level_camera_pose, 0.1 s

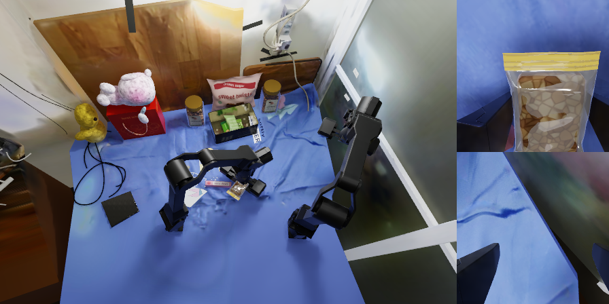R 416 757 461, 22 89 39, 87 0 -49, 69. L 53 948 360, -3 100 -1, 80 2 -60, 52. Camera 963, 0 88 48, 100 0 0
R604689365522589539587500451069 L513737340497600499580502440052

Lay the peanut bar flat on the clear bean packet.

L513731340497600499581502441049
